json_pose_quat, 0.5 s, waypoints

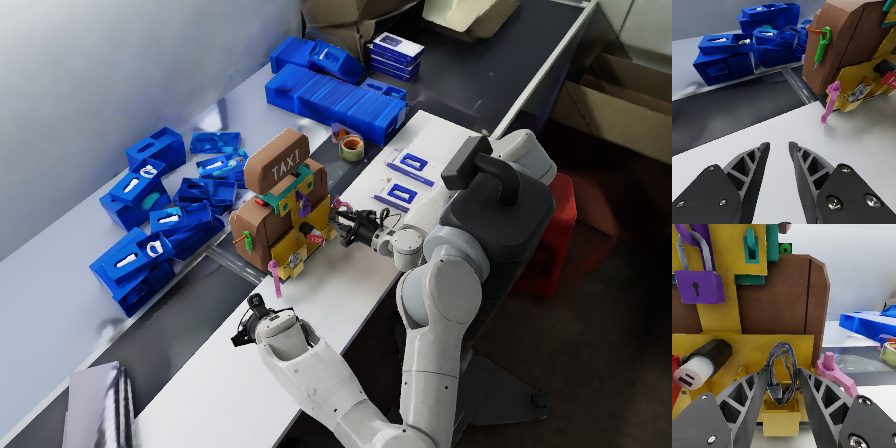R 417 -84 103, 99 -6 -14, -6 -100 0, 32. L 368 325 165, 65 -29 -71, -42 -91 -1, 22. Camera -124 705 1227, 36 -53 -77, -83 -56 0
{"right": {"position": [0.417, -0.084, 0.103], "rotation": [0.018, 0.754, -0.024, 0.657], "gripper": 0.032}, "left": {"position": [0.368, 0.325, 0.165], "rotation": [0.079, 0.902, -0.197, 0.375], "gripper": 0.022}}

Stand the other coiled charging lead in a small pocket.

{"right": {"position": [0.416, -0.083, 0.094], "rotation": [0.018, 0.754, -0.022, 0.656], "gripper": 0.000}, "left": {"position": [0.369, 0.325, 0.165]}}
